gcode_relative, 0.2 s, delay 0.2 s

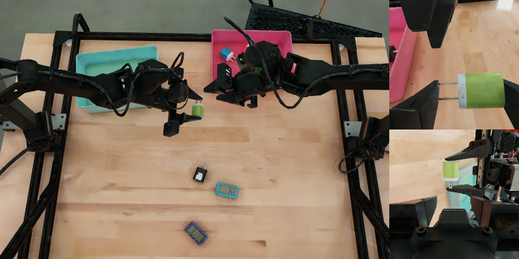R 105 -20 152, 2 81 -58, 1 58 81, 53. L 78 24 115, -3 -86 -51, -100 4 -2, 51. Camera -224 27 899, 29 0 -96, 2 -100 0

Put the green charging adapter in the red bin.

T1 G91 G1 X0.1 Y0.2 Z0.3 A0.0 B0.0 C0.0 S54.0
T2 G91 G1 X4.9 Y-1.4 Z1.1 A-0.2 B0.1 C0.0 S10.1
